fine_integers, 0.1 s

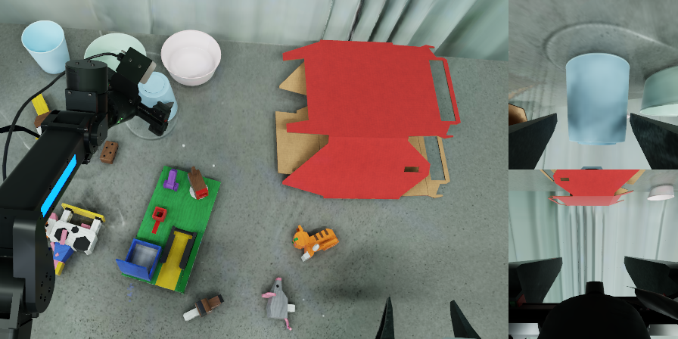R 244 -267 234, 99 -5 -15, 5 100 -1, 83. L 667 123 66, 64 -48 -60, 59 81 -2, 81. Camera 168 6 853, 40 -9 -91, -2 -100 8
24383,-26722,23429,369,17219,-427,8320,66668,12325,6571,6837,21329,-3659,8065

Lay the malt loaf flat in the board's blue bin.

24383,-26721,23424,370,17221,-424,8320,65107,13741,8342,6849,21227,-3626,8209
